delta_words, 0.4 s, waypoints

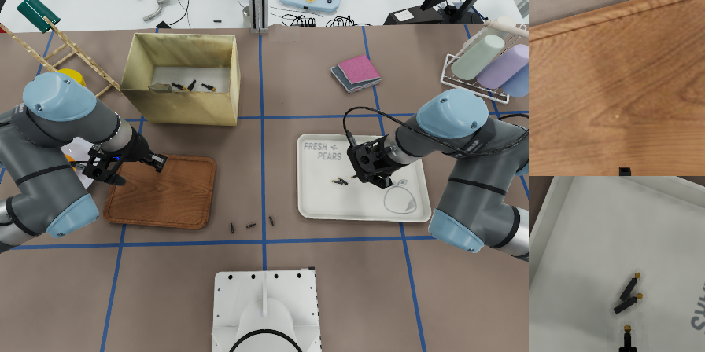R 279 602 195, -5 100 0, -33 -2 94, 5. L -306 597 220, 5 100 0, -94 5 32, 10. Camera 648, 0 95 30, 100 0 0

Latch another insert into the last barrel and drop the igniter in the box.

R left 55 up 49 away 7 tipaway 2 ccw 15 tipleft 9 close 5 L right 64 up 47 near 9 tipaway 5 cw 33 tipright 8 close 10
